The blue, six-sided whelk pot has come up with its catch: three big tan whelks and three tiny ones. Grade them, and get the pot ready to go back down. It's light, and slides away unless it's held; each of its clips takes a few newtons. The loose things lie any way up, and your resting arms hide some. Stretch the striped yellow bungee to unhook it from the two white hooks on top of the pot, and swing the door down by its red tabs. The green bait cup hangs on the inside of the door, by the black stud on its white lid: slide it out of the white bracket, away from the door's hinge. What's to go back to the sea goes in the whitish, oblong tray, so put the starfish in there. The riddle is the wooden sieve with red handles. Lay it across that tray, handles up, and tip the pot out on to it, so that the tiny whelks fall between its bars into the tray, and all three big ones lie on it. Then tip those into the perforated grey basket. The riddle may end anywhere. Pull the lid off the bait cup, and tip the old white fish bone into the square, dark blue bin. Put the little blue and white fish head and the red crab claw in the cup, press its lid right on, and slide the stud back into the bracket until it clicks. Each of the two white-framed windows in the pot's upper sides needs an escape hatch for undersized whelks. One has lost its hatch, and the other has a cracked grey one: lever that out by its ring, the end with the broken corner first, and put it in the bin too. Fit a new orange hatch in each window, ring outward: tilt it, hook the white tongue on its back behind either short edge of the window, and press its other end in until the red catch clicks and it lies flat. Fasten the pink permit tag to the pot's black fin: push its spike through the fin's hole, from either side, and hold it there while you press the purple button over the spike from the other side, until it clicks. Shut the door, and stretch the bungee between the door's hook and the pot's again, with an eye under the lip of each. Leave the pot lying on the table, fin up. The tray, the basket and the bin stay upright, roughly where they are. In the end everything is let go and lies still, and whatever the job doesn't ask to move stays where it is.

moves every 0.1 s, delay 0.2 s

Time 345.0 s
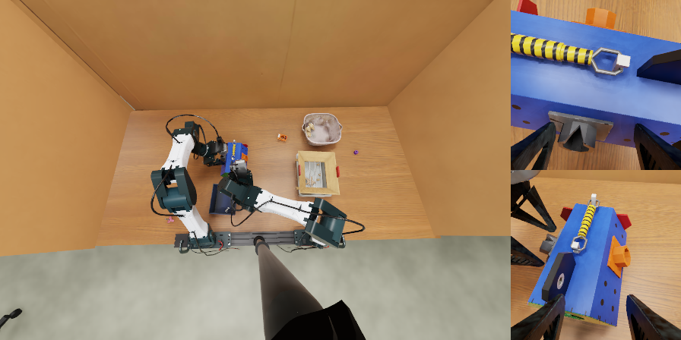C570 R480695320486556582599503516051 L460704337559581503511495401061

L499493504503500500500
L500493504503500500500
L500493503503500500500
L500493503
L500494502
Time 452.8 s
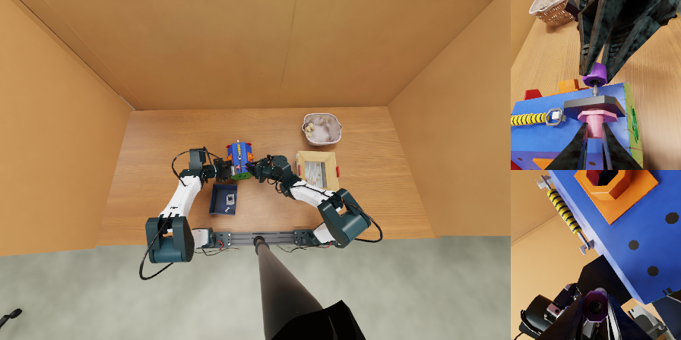C570 R488694324413532538506583445019 L478696322577554534512541409011

R497505501
R497506500
R497506500
R498506499
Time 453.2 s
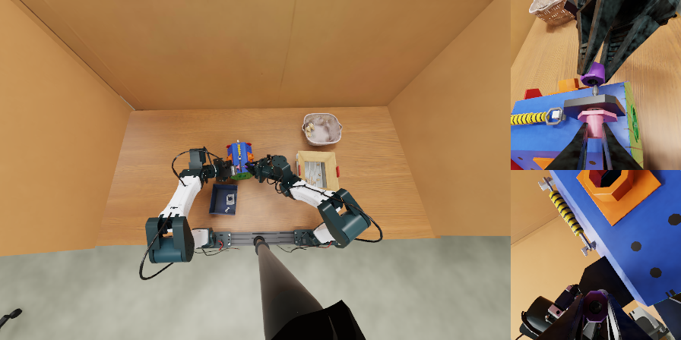C570 R488694325413531539506583445019 L478696322577554534512541409011

R498505499
R498504498
R498503498
R499501498
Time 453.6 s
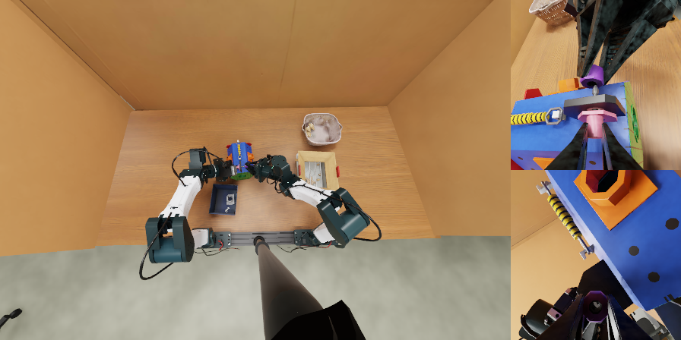C570 R487696325414533538506583444019 L478696322577554534512541409011

R502499501
R502499501
R502499501
R502499501
R502500501
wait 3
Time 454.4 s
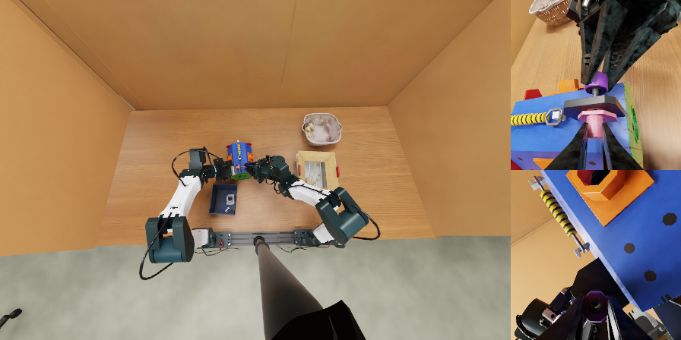C570 R486696324413532538506583444019 L478695322577554534511541409011

hold
R498500499
R495500499
R493500499
R492499500
R491500500
R491500500 L501500500
R489499500
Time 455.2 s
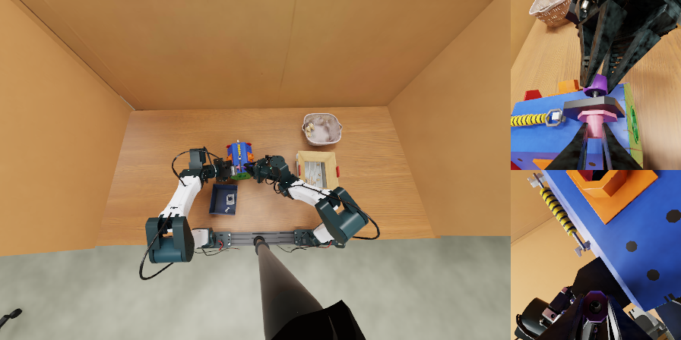C570 R486696324413532537506582444019 L478695322577554534511541409011

R488499499 L503500500
R489499499 L503500500
R490499498 L503500499
R491499497 L503500498
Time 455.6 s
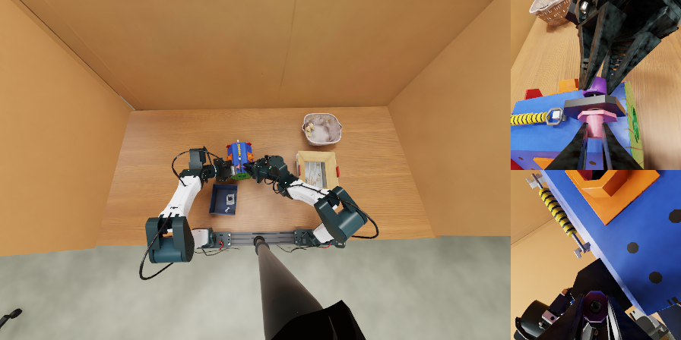C570 R485696325414532539506582444019 L478696323576554535512541410011

R491499497 L503500498
R491499497 L503499498
R491499497 L503499498
R494499498 L502500499
R497499499
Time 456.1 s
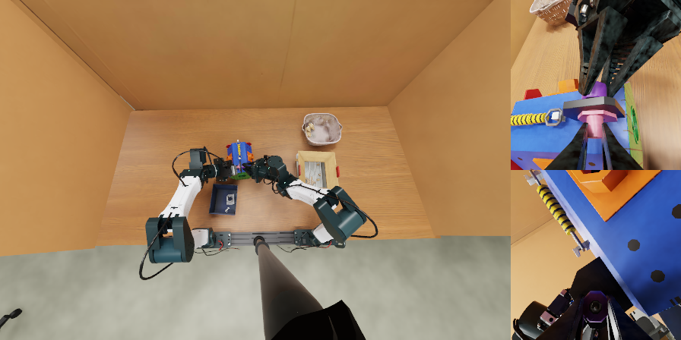C570 R484696324413532538506582444019 L478695323577554534511541410011

R497499499
R497500499
R497499499
R498499499
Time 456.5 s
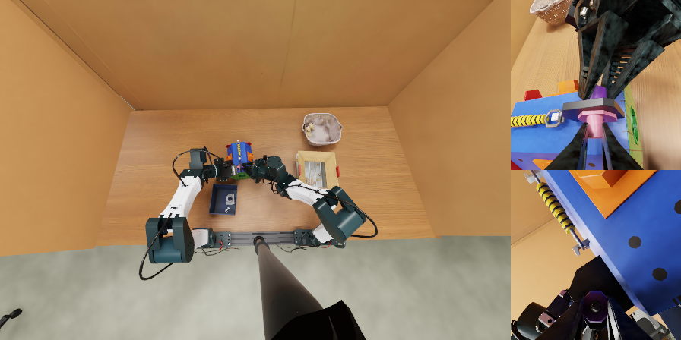C570 R483696325414533539506583444019 L478696323576554535512541410011

R498499498 L501500498
R498499498 L501500498
R498499498 L501500498
R498499498 L501500498
R498499498
R500500499 L499500499
R502500500 L497500500500500500490
L497500500
L497500500
L497500500
L497500501
L497500501
L497500501
L498500501
R502500500 L498500502
R502500501 L498500502
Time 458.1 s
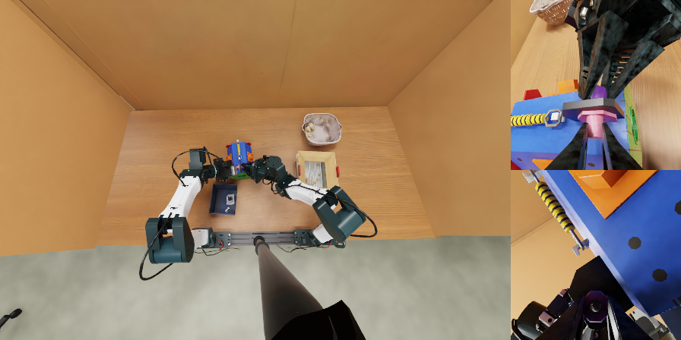C570 R483696324413532538506582444019 L478696322577554534512541409011

R502500501 L498500502
R502501501 L499500502
R502501501 L499500502
R502501501 L499500502
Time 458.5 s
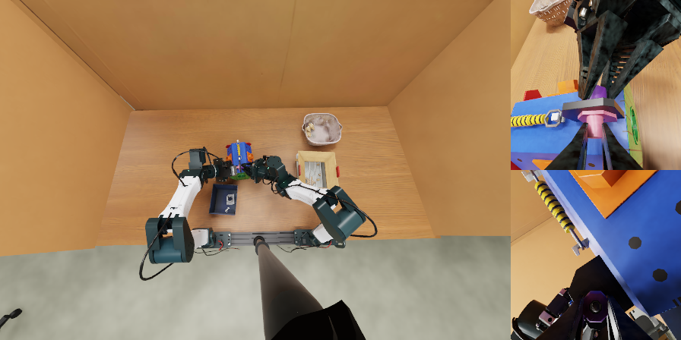C570 R483696324413532537506582444019 L478695322577554534512541409011

R501500500500501500517 L499500502500499501519
R499500499500500501517 L499500502500499501519
R499500499499500501514 L498500502500499501514
R500503499 L497502503
R501505500 L497502503501498502500
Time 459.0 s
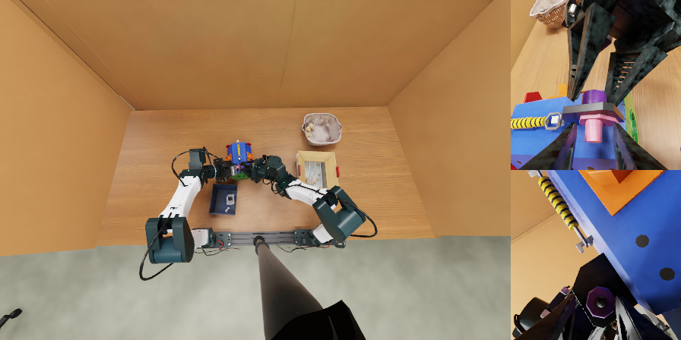C570 R483694324412530537506583445035 L478695322578553534511541409029

R501505500 L497502503
R501505501 L497502503
R502504501 L497502502
R501503501 L498502502
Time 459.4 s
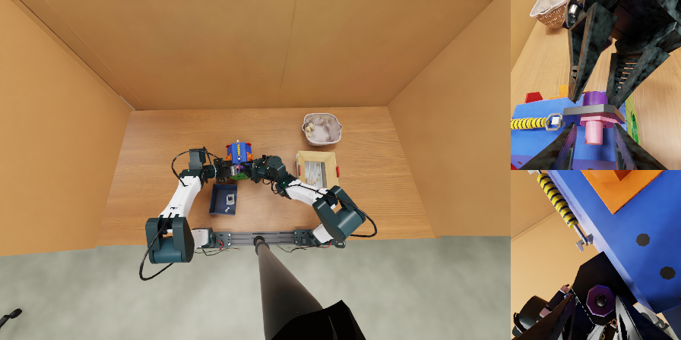C570 R482695324412531536506583444035 L478695322578553534511541410029

R501502501 L498502501
R502502501
R501502501
R501502501
